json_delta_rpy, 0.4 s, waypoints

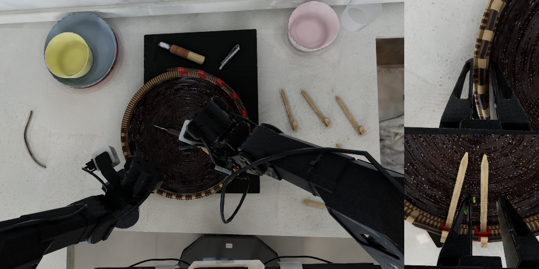R 307 -9 79, 9 23 -97, 91 -41 -1, 25. L 268 215 47, 42 22 -88, 45 -89 -1, 14. Camera 297 -26 706, 6 9 -99, -6 -99 -10

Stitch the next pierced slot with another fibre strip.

{"right": {"position": {"x": 10.6, "y": -58.3, "z": 17.9}, "rotation": {"roll": 0.4, "pitch": -0.7, "yaw": -16.2}, "grip": 0.26}, "left": {"position": {"x": 0.0, "y": -0.1, "z": 0.0}, "rotation": {"roll": 0.0, "pitch": 0.1, "yaw": 0.0}, "grip": 0.00}}
